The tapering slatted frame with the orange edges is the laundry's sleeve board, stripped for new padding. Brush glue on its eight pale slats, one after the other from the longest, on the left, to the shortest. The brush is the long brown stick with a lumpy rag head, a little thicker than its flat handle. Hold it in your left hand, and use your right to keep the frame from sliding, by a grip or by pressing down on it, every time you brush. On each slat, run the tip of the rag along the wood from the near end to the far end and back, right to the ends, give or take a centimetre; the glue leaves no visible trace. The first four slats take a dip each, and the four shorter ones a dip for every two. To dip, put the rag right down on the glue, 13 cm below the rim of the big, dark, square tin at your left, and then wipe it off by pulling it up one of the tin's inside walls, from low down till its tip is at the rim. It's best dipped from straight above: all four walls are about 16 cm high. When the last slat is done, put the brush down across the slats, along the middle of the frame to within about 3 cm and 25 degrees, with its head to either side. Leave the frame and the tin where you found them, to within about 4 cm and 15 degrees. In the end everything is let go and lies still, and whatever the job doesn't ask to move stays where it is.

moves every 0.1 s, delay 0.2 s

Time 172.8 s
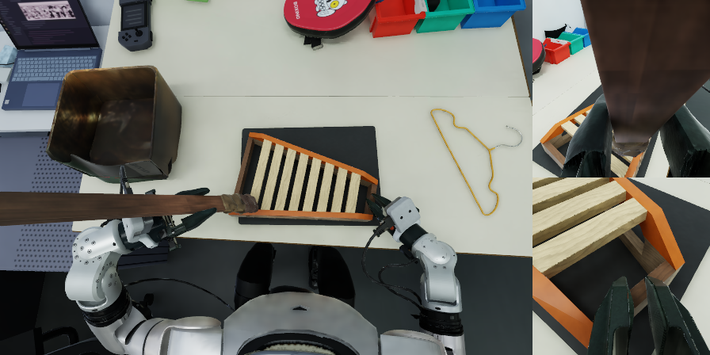C575 R543664280449545573581496558012e560640201 L470611269593511536537496407028e424629216

R500513493494501501500 L504517500503502502490
R500513493493501501500 L501512500503501501490
R500513493493501501500 L500510501503501501490
R500513493493501501500 L500504501503500501490
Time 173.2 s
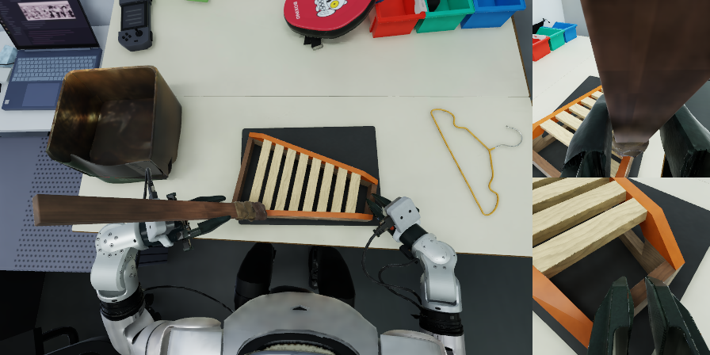C575 R543664280449545573581496559012e560640201 L471619268594512532533497406028e427633214

R500514493493501501500 L499501502
R500514493493501501500
R500513493493501500500
R500513493493501500500
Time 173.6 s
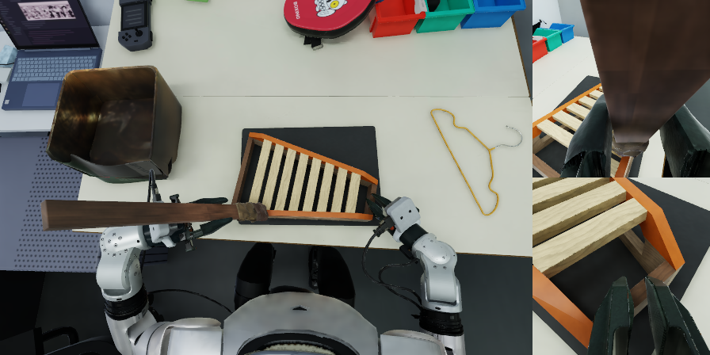C575 R543664280449545573581496559012e560640201 L472619268594511531531498405028e427633214

R500513493493502501500
R501513493493502501500
R500513493493501501500
R500514493493501501500
R500514493493501501500 L501500513500497500490
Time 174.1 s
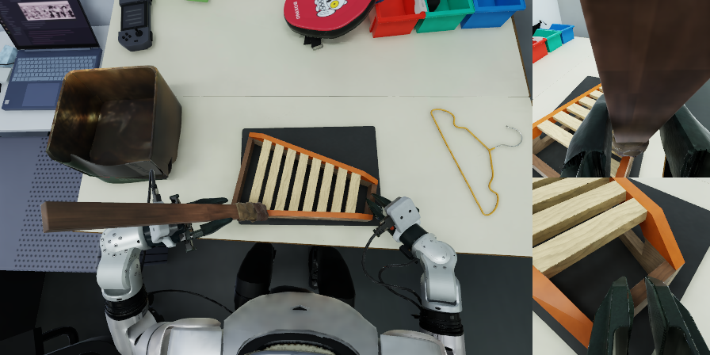C575 R543664280449545573581496559012e560640201 L472619268594511531531499405028e427633214

R500513493493501501500 L504500523500494500490
R500513493493501501500 L508500538500492499490
R500513493493501501500 L511501545500491499490
R500513493493501501500 L513501551499490499490
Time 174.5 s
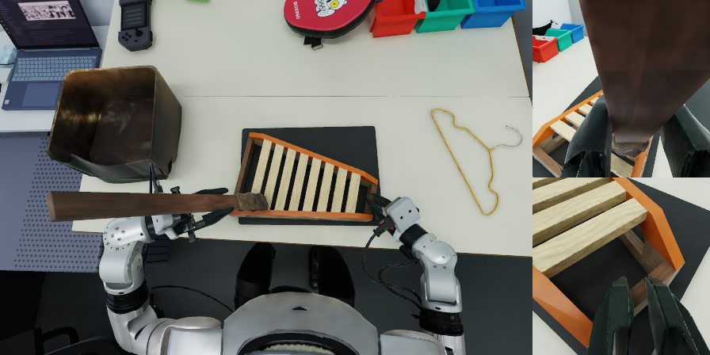C575 R543664280449545573581496559012e560640201 L473619276592512538538501408028e428634219

R500513493493501501500 L515501551498490499490
R500513493493501501500 L516501551498490499490
R500513493493501501500 L517501550499491499490
R500513493493501501500 L516501541499493499490
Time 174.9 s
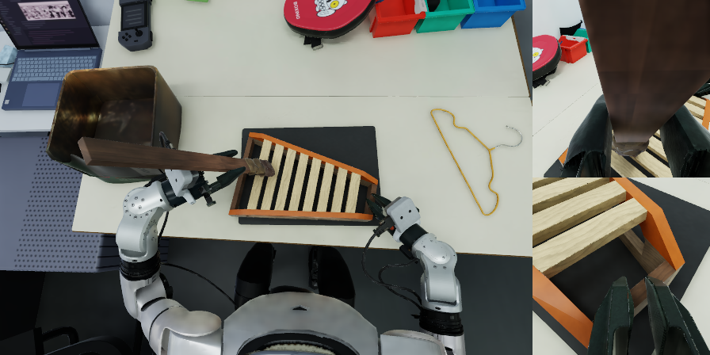C575 R543664280449545573581496559012e560640201 L478619295586511551551500414028e431634232

R500513493493501501500 L515501532500494500490
R500513493493501501500 L511501508500499500490
R500513493493501501500 L508501489499504500490
R500514493493501501500 L502500469499508500490
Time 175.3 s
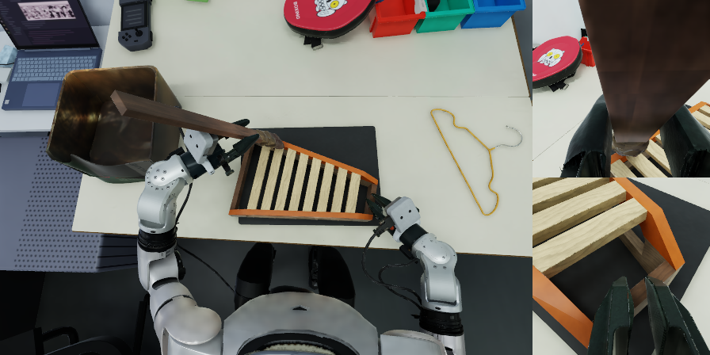C575 R543664280449545573581496559012e560640201 L482619307581511558558500418028e434634240

R500514493493501501500 L497500457498510500490
R500513493493501501500 L495500449498512500490
R500513493493501501500 L494499447498513500490
R500513493493501500500 L494499447497513500490
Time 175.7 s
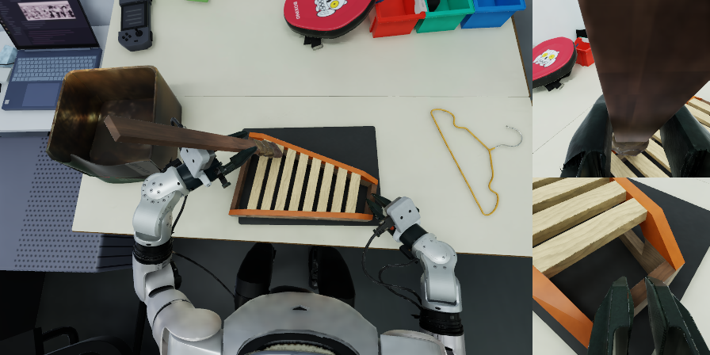C575 R543664280449545573581496559012e560640201 L479620293585511552552502415028e431634231

R500513493493501501500 L493499447497513500490
R500514493493501501500 L492500446498513500490
R500514493493502501500 L491500446498514500490
R500513493493501501500 L492499456498512501490
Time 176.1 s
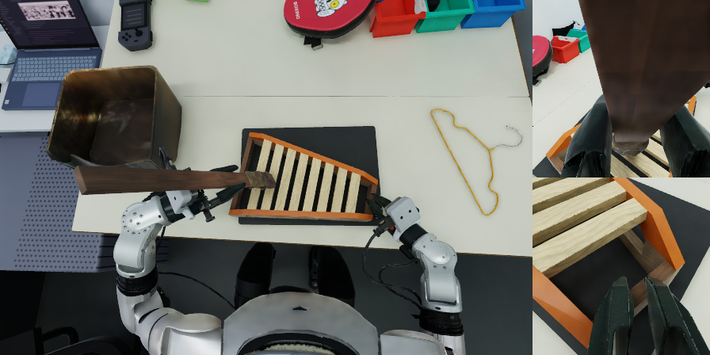C575 R543664280449545573581496559012e560640201 L475620279590511543543502410028e428634221

R500513493493501500500 L493499466498510500490
R500514493493501501500 L496489480498506500490
R500513493493502501500 L499479489499504500490
R501513493493502500500 L491464500499497498490
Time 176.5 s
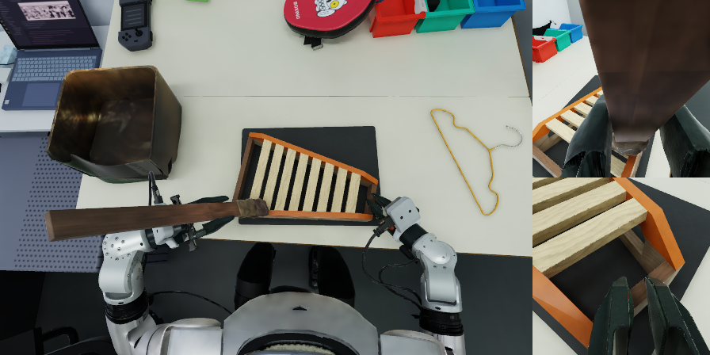C575 R543664280449545573581496559012e560640201 L471619267593514534535499406028e426631213

R500513493493501500500 L481454508500490496490
R500514493493501501500 L461455521499478494490
R500514493493501501500 L446459530499469493490
R501513493494501501500 L437462535500464493490
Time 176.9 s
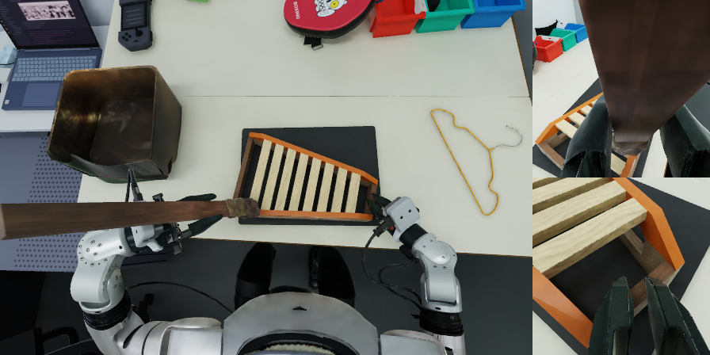C575 R543664280449545573581496558012e560640201 L466607271588514545546499411028e423626215

R500513493494501501500 L436462536500464493490
R500513493494501501500 L436463535500465493490
R500513493493501501500 L435464535500466493490
R500513493493502500500 L434466533500468493490
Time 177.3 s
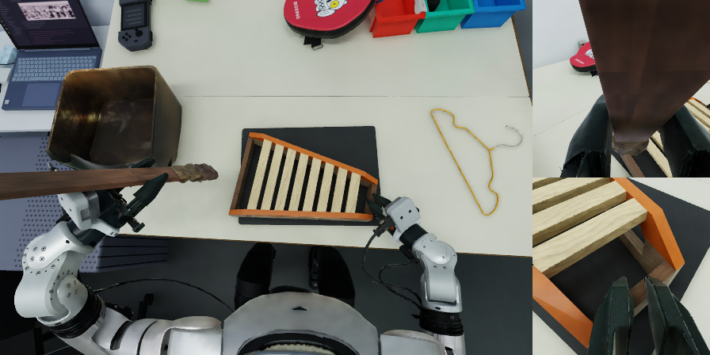C575 R543664280449545573581496559012e560640201 L440594287555511583584494445028e419616219

R500514493493502500500 L433469533500470493490
R500514493493501501500 L435482531499471494490
R500514493493501501500 L437492529499472494490
R501513493493501501500 L452521521497477495490
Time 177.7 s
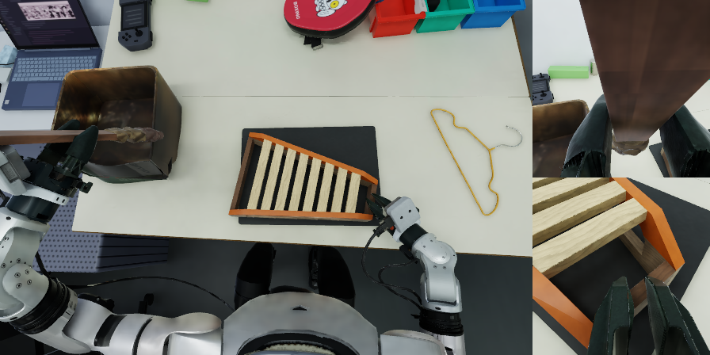C575 R543664280449545573581496559012e560640201 L419585298523510597597489478028e418609223

R500513493493501501500 L466541515497482496490e503528508
R500513493493501501500 L481559511496488498490e505541504
R500513493493501501500 L489560510496492501490
R500513493493501501500 L496554511495497503490
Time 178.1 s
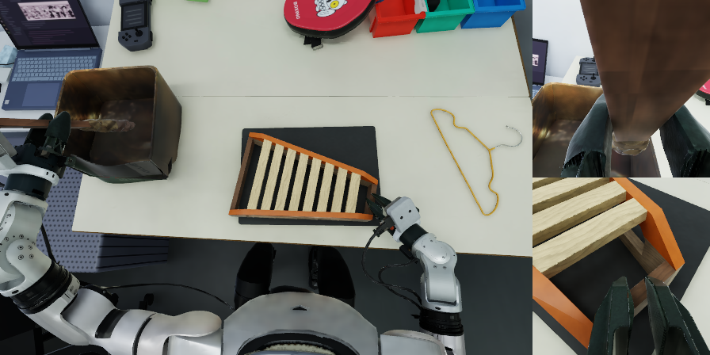C575 R543664280449545573581496559012e560640201 L404601305498517598598481505028e419612225

R500513493493501501500 L500546513496501503490
R500513493493501501500 L502533511498503502490
R500513493493501501500 L502526508
R500513493493501501500 L503514505
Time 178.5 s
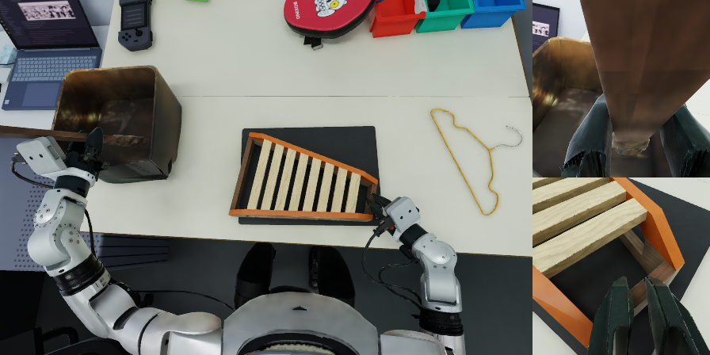C575 R543664280449545573581496559012e560640201 L402623308494526596598484510028e421622225

R500513493493501501500 L503508503
R500513493493501501500 L502502502
R500513493493501501500 L502501501
R500514493493501501500 L503501501
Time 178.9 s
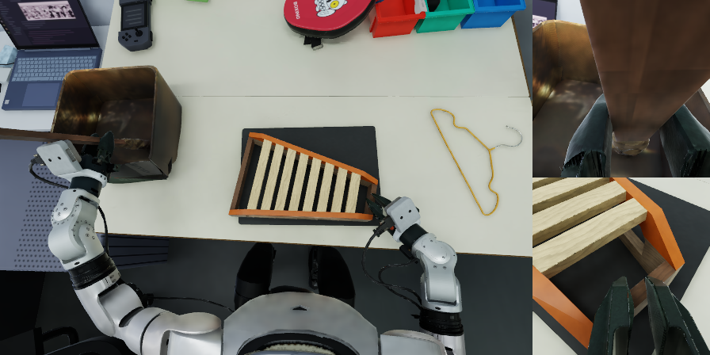C575 R543664280449545573581496559012e560640201 L402627309495524597599485509028e422624225

R500514493493501501500 L503501501
R500513493493501501500 L503501501
R500513493493501501500 L503501501
R500513493493501501500 L503501500
R500513493493501501500 L503500500
R500513493493501501500 L502500500
R500513493493501501500 L513496501499501499490
R500513493493501501500 L523492501
R500513493493501501500 L531491501
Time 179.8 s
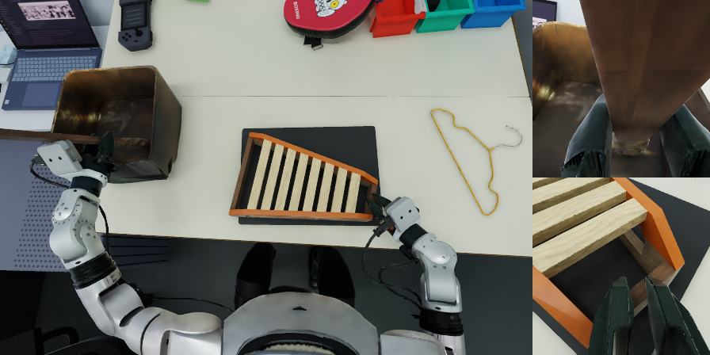C575 R543664280449545573581496559012e560640201 L402627309494525597599486509028e423625225

R500513493493501501500 L533492501
R500513493493501501500 L522479497503500500490
R500513493493501501500 L511465494506500500490
R500513493493501501500 L506451492509501500490
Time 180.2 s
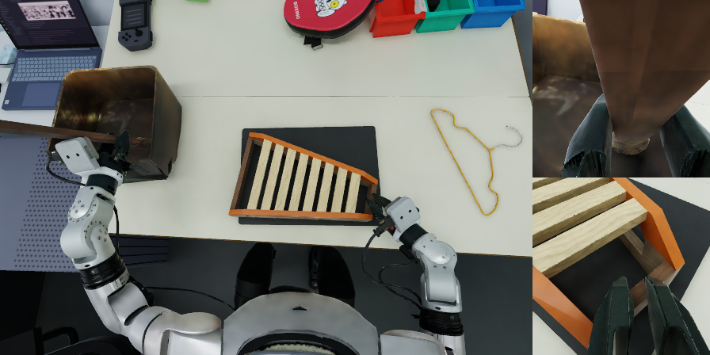C575 R543664280449545573581496559012e560640201 L412625308494528596598485511028e423626225

R500514493493501501500 L506442492512501500490
R500514493493501501500 L507440491512501501490
R500513493493501501500 L507441490512501500490
R500513493493501501500 L508443491511501500490
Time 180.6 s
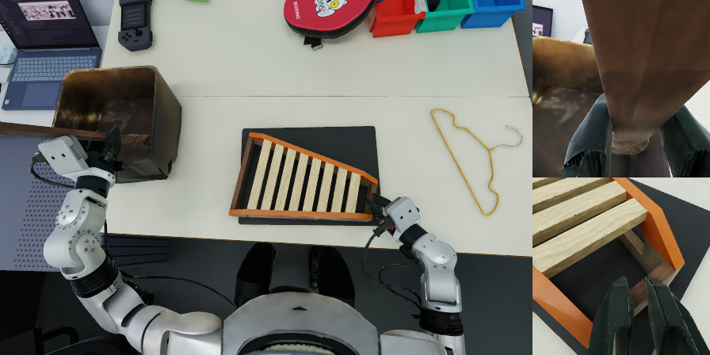C575 R543664280449545573581496559012e560640201 L413612306493522597598484511028e422624226

R500513493493501501500 L508445491510501500490
R500513493493501501500 L509445494508505500490
R500513493493501501500 L509444496506508500490
R500513493493501500500 L516463490503513501490
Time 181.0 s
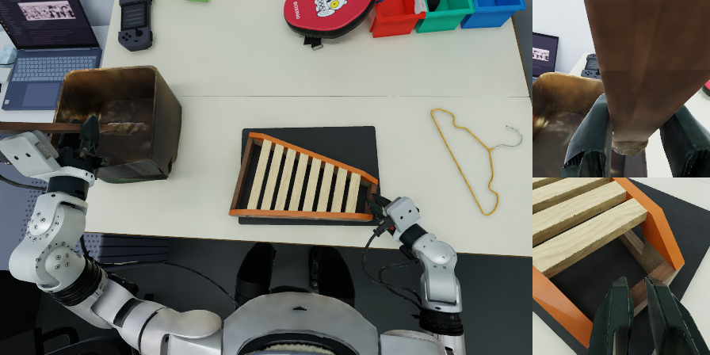C575 R543664280449545573581496559012e560640201 L416594303495513599599485507028e421617228

R500513493493501501500 L530484484501521501490
R500514493493502501500 L548504475503530502490
R500514493493501501500 L560508468506535504490
R500514493493501501500 L564515464507538505490
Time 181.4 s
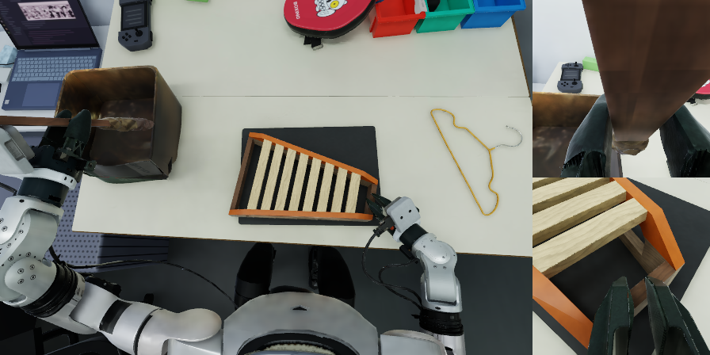C575 R543664280449545573581496559012e560640201 L425589298519513597597485483028e420613227

R500513493493501501500 L564514464507538505490
R500513493493501501500 L563516465508538505490
R500513493493501501500 L564517466508539505490
R500513493493501501500 L564521467507539506490
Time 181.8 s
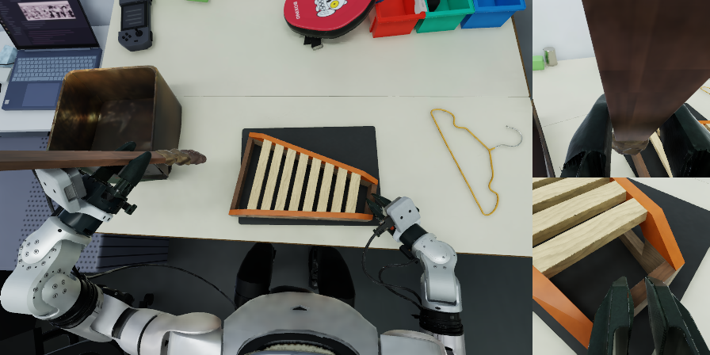C575 R543664280449545573581496559012e560640201 L447598285561511579579488440028e421621222

R500513493493501501500 L564524468506539506490
R500513493493501501500 L558524471506536505490
R500513493493501501500 L553523474505532504490
R500513493493501501500 L536523483504522502490
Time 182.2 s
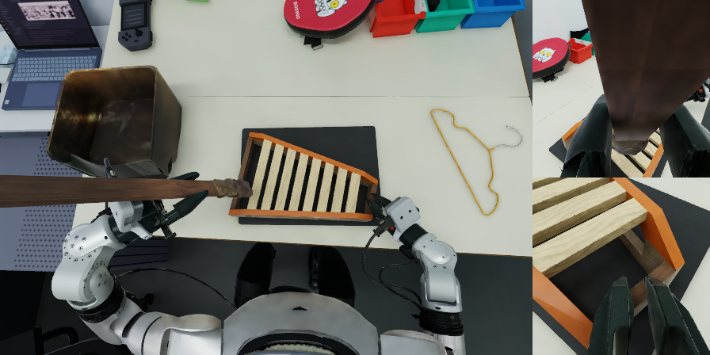C575 R543664280449545573581496559012e560640201 L469607274589511544545495411028e423627221

R500513493493502501500 L522524489503513501490
R500513493493502501500 L509521496503506501490
R500514493493501501500 L504516498503503501490
R500514493493501501500 L502511499503501500490
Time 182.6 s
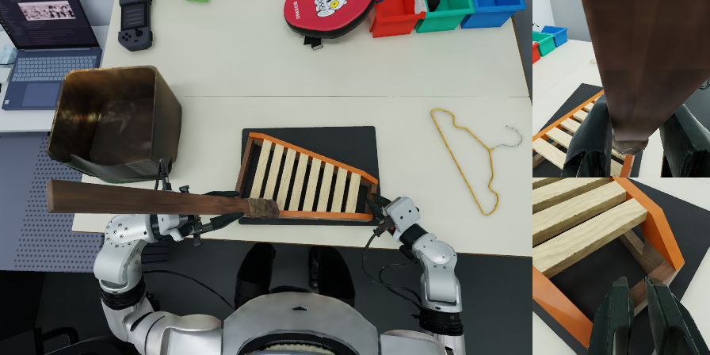C575 R543664280449545573581496559012e560640201 L478616269596513526527497404028e426631220

R500514493493501501500 L501510500
R500513493493501501500 L501504500
R500513493493501501500
R500513493493501501500
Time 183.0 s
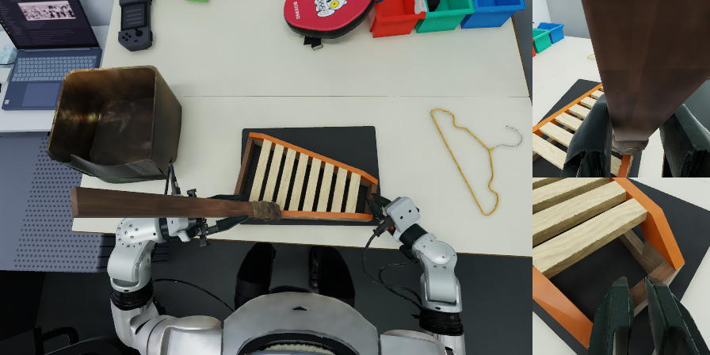C575 R543664280449545573581496559012e560640201 L479620269596512526526498403028e427634218

R500513493493501501500
R500513493493501501500
R500513493493501500500
R500513493493501501500
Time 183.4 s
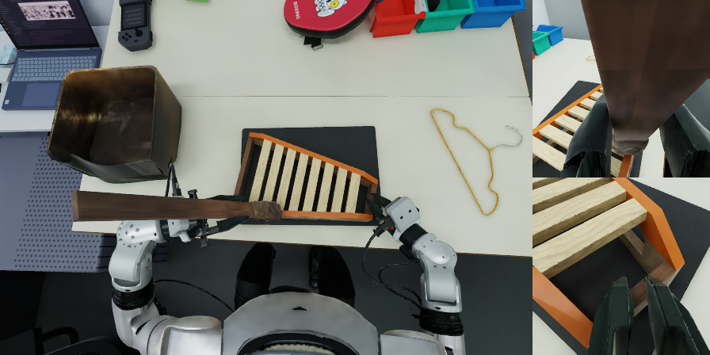C575 R543664280449545573581496559012e560640201 L479620269596512525526499403028e427634218

R500514493493501501500
R500514493493501501500 L501500511500498501490
R500513493493501501500 L503500521500495501490
R500513493493501500500 L506500537500492500490
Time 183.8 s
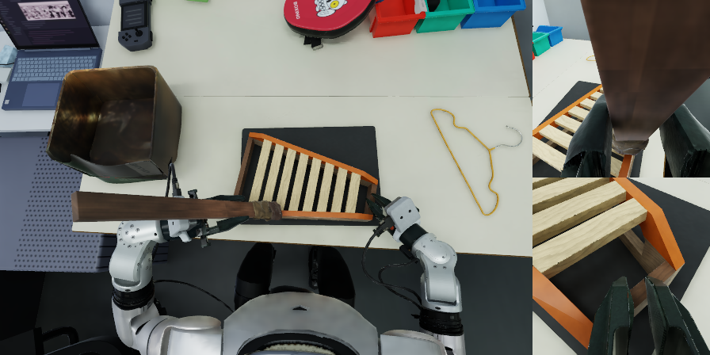C575 R543664280449545573581496559012e560640201 L479620269596512525525499403028e428634220

R500513493493501501500 L509500545500490500490
R500514493493502501500 L512501550500489499490
R500513493493502501500 L513501549499489499490
R500513493493501501500 L514501549499490499490
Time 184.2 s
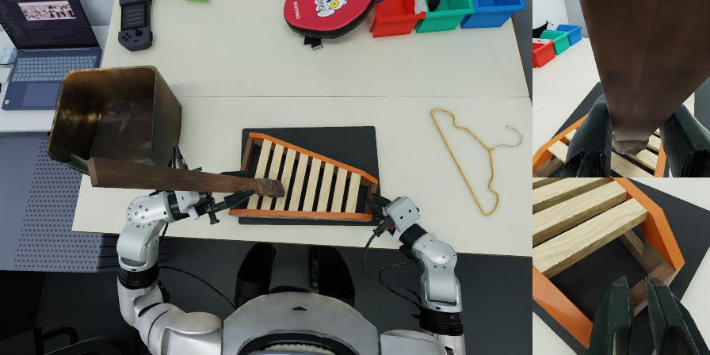C575 R543664280449545573581496559012e560640201 L482619284592513537537500407028e430633230

R500514493493501501500 L514500550499490500490
R500514493493501501500 L514500540500492500490
R500513493493501501500 L512501531500493501490
R500513493494501501500 L509500506500498501490
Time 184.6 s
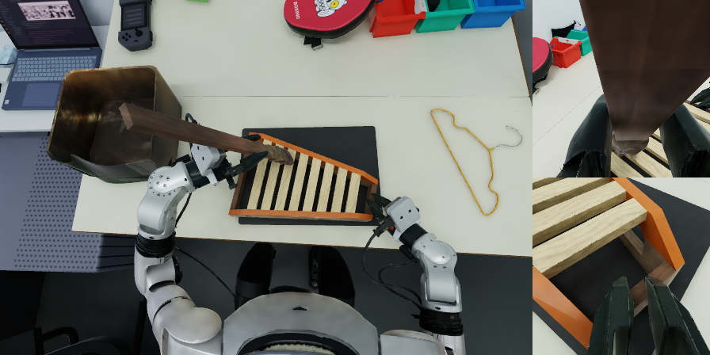C575 R543664280449545573581496559012e560640201 L488620301588512547547499412028e434633240

R500513493493501501500 L506501487500503501490
R500513493493501500500 L499500464500507501490
R500513493493502500500 L494499451499511500490
R500514493493502501500 L491499442498513500490
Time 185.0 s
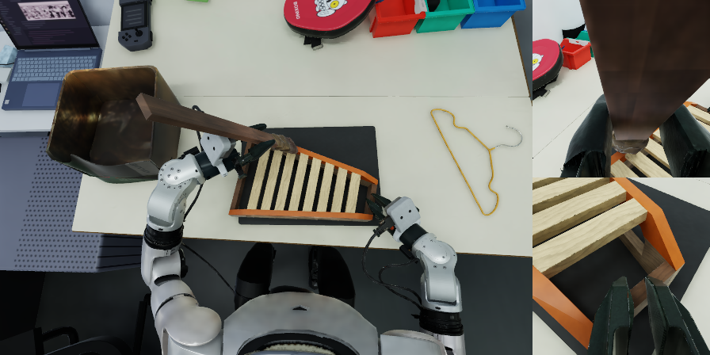C575 R543664280449545573581496559012e560640201 L488620298587512547548502412028e434633238

R500513493493501501500 L491499441498514500490
R500514493493501501500 L490499440498514500490
R500513493493501501500 L489499440498514501490
R500513493494501501500 L489499450498512501490
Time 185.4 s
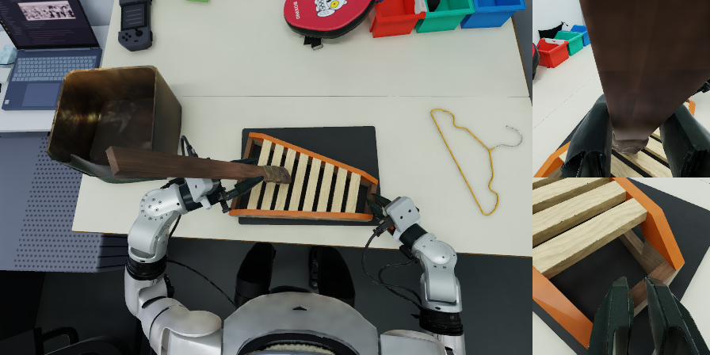C575 R543664280449545573581496559012e560640201 L483620281592512537537501407028e429634227

R500513493494501501500 L490499460499510501490e499500474
R500513493494501501500 L494489477499506500490e498497491
R500513493493501501500 L498480488500503500490
R500513493493502500500 L492466500500497499490
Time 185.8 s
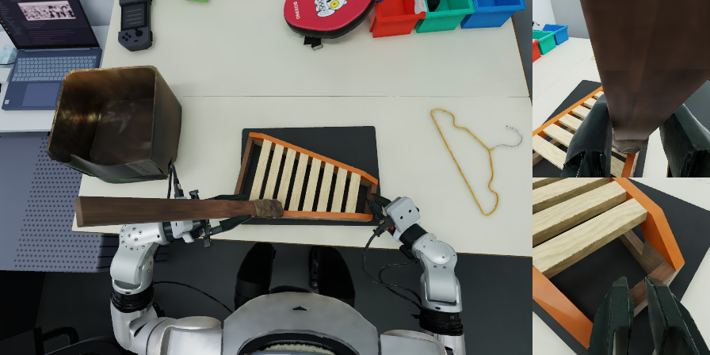C575 R543664280449545573581496559012e560640201 L479620267595513527528499404028e426632218

R500514493493502501500 L483456508501491498490
R500514493493501501500 L463458520500479496490
R500514492493501501500 L448463529499470494490
R500513493493501501500 L439466534499464493490
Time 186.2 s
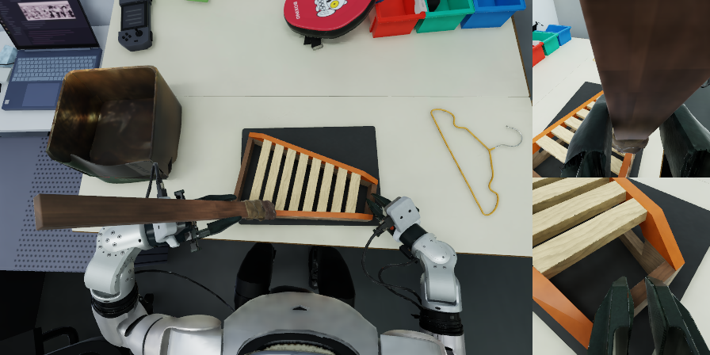C575 R543664280449545573581496559012e560640201 L474608270592515536537499407028e423627220

R500513493493501501500 L437466536500463494490
R500514493493501501500 L436466535500464494490
R500514492493501501500 L435466534500465494490
R500513493493501501500 L434467531500467494490
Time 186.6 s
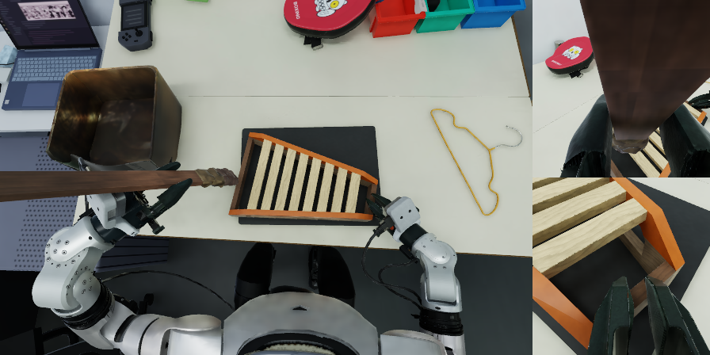C575 R543664280449545573581496559012e560640201 L452598283568512573574494432028e420620221

R500513493493501501500 L433468529500469494490
R500513493493501501500 L432472527500471495490
R500513493493501501500 L429475526500472495490
R500513493493501501500 L433489523500473496490
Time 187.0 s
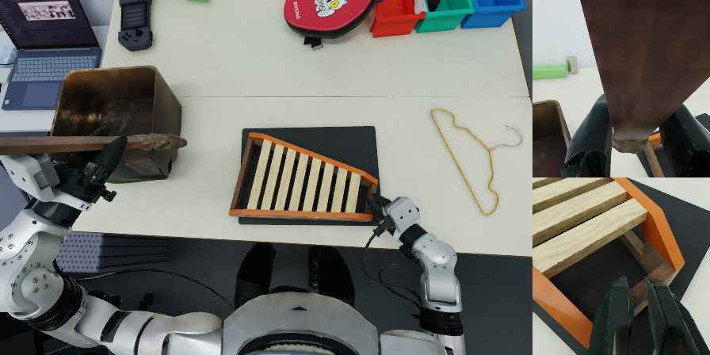C575 R543664280449545573581496559012e560640201 L430588295536511593593489465028e419611223

R500513493493501501500 L438503520499475496490
R500513493493501501500 L456530515497480498490
R500514493493501501500 L470546510497484499490
R500514493493501501500 L485557509496490501490
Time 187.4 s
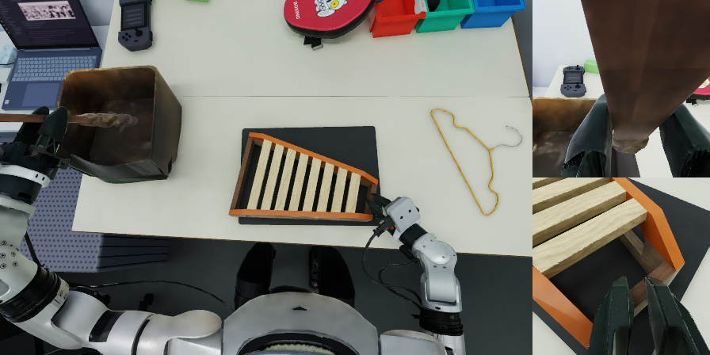C575 R543664280449545573581496559012e560640201 L407591303505515599599483497028e419608225

R500513493493501500500 L491552509498494502490
R500513493493501500500 L495545511498497503490
R500513493493502501500 L498542512496500502490
R501513493493502501500 L500529510498502502490
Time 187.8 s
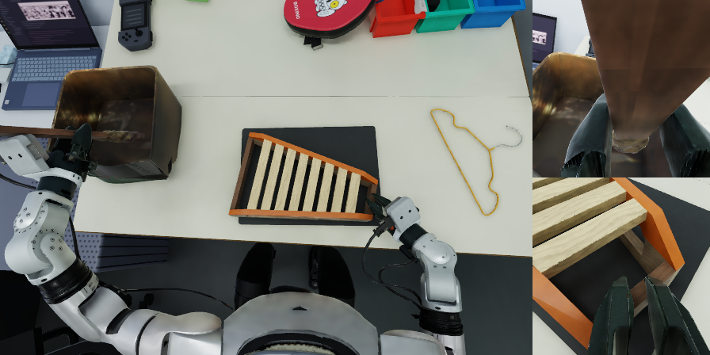C575 R543664280449545573581496559012e560640201 L403617306496525597598482509028e420619225

R501513493493501501500 L500522507e505512505
R500514492493501501500 L501510505e505511503
R500514493493501501500 L500505503503500502490
R500513493493501501500
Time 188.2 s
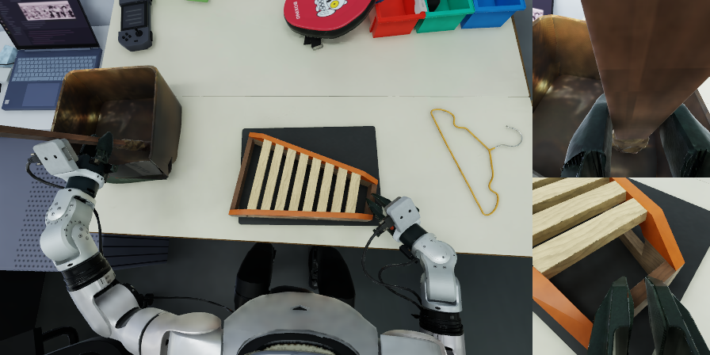C575 R543664280449545573581496559012e560640201 L403627308497528596598483508028e422623225

R500513493493501501500
R500513493493501501500
R500513493493501501500
R500513493493501501500
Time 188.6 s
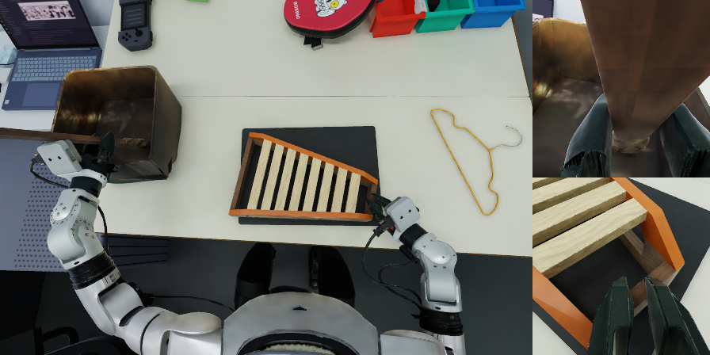C575 R543664280449545573581496559012e560640201 L403627309496526597598485508028e423624225

R500513493493501501500
R500513493493501501500
R500513492493501501500
R500514492493501501500 L511495500
R500514493493501501500 L521492501
R500514493493501501500 L530492501
R500513493493501501500 L534492501
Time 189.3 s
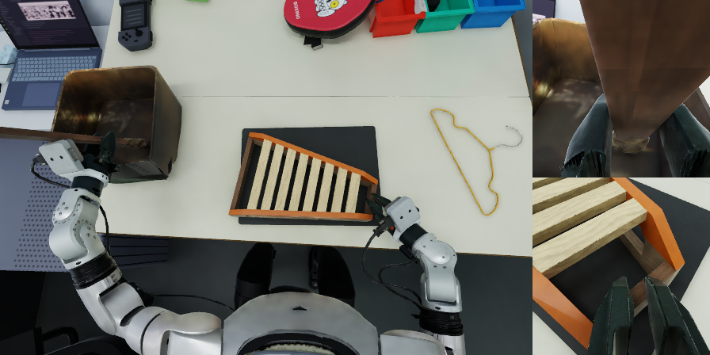C575 R543664280449545573581496559012e560640201 L405627309494527596598486510028e423625225

R500513493493501501500 L523479498503502499490
R500513493493501501500 L512466496505501500490
R500513493493501501500 L506453494508501500490
R500513493493501501500 L506445494510501500490
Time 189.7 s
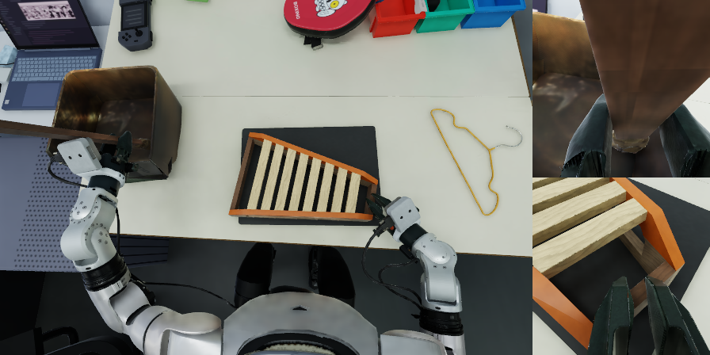C575 R543664280449545573581496559012e560640201 L412622307494528596598485511028e424626226

R500513493493501501500 L506443493510501500490
R500513493493501501500 L506444492510501500490
R500513493493501501500 L507447492509501500490
R500513493493501501500 L508448492509501499490
